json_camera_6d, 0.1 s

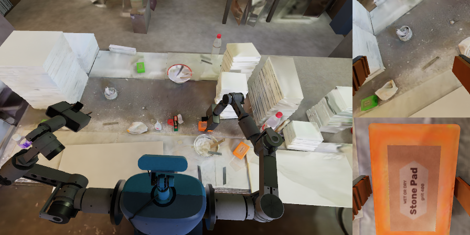R 196 51 1221, -25 51 83, 4 -85 53, 68. L -434 -38 862, 3 -30 95, 82 55 15, 68. Camera 1084, 1 -53 -85
{"right": {"position": [0.196, 0.051, 1.221], "rotation": [-0.968, -0.166, -0.189, 0.042, -0.846, 0.531], "gripper": 0.068}, "left": {"position": [-0.434, -0.038, 0.862], "rotation": [0.565, -0.781, -0.266, 0.824, 0.546, 0.151], "gripper": 0.068}}

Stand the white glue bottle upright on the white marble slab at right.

{"right": {"position": [0.196, 0.043, 1.209], "rotation": [-0.967, -0.171, -0.189, 0.046, -0.847, 0.530], "gripper": 0.068}, "left": {"position": [-0.435, -0.038, 0.862], "rotation": [0.565, -0.781, -0.265, 0.824, 0.545, 0.151], "gripper": 0.068}}
